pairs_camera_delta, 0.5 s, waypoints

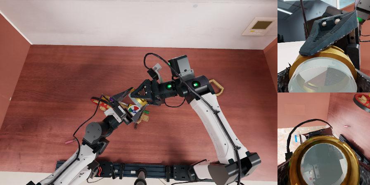R -2 20 619, -92 26 29, 36 29 89, 79. L -4 21 617, 73 -68 -7, 66 72 -20, 79. Camera 934, -1 -38 -93

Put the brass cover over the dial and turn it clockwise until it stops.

R: position x=+1 y=-2 z=+0 rotation rx=-0.1 ry=-0.4 rz=-0.3 grip=+14 | L: position x=+1 y=+1 z=+2 rotation rx=+0.0 ry=-0.1 rz=-0.5 grip=-41
